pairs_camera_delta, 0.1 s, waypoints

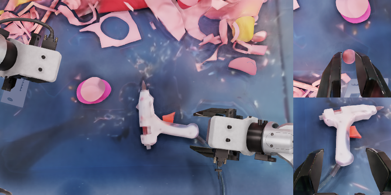R 94 62 658, -77 -4 64, 14 -98 11, 54. L -185 -45 674, 41 21 89, -24 96 -11, 17. Camera 714, 3 -11 -99

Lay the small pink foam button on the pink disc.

R: position x=+0 y=-2 z=-3 rotation rx=-0.5 ry=-0.1 rz=-0.2 grip=+1 | L: position x=+1 y=+0 z=-4 rotation rx=-0.6 ry=+0.3 rz=+0.5 grip=-17
